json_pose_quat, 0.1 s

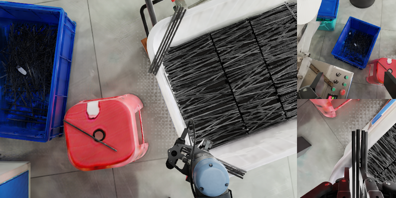R 268 -410 533, 0 0 -100, 71 -70 0, 17. L 381 273 1125, 50 0 -87, -3 -100 -1, 88. Camera 460 -351 1596, 2 2 -100, -34 -94 -2
{"right": {"position": [0.268, -0.410, 0.533], "rotation": [0.001, -0.922, -0.386, 0.000], "gripper": 0.017}, "left": {"position": [0.381, 0.273, 1.125], "rotation": [0.002, -0.966, 0.017, -0.260], "gripper": 0.088}}

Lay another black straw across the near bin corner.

{"right": {"position": [0.267, -0.410, 0.545], "rotation": [0.001, -0.922, -0.386, 0.001], "gripper": 0.021}}
